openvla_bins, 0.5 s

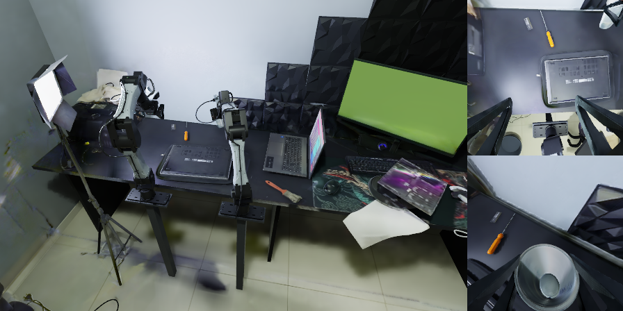R -92 -245 1536, -29 -1 96, 93 -24 28, 69. L -402 -196 1276, 10 43 90, 98 10 -16, 98. Camera 959, 0 -77 -64

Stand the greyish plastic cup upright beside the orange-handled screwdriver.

85 119 148 158 119 137 176 128 128 128 128 128 128 255
